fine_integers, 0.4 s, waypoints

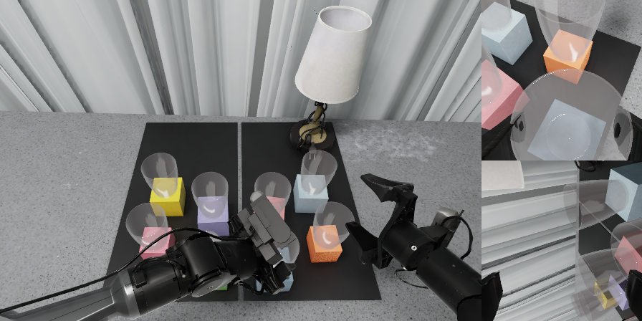R 262 -205 235, 87 39 -31, -36 5 -93, 99. L 215 -61 147, 36 -61 -71, -86 -51 0, 74. Camera -22 4 699, 63 1 -77, 1 -100 0
26195,-20486,23493,-15171,12085,-6456,9865,21517,-6122,14701,22506,-12903,9368,7442

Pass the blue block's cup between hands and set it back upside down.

26191,-20477,23490,-15154,12100,-6435,9980,22460,-5659,19243,22935,-8657,8469,6683
